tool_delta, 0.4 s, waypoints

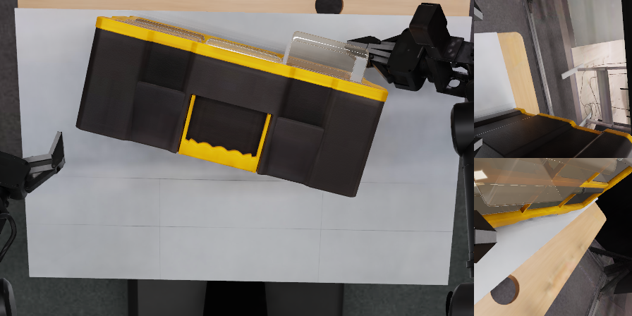R 190 1090 -58, -79 60 13, 45 42 79, 0. L -317 966 -148, 25 58 78, 95 0 -31, 107. Camera 1173, 0 98 -21, 100 0 0

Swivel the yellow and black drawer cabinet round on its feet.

R500501500500500500500 L500500500500500500496
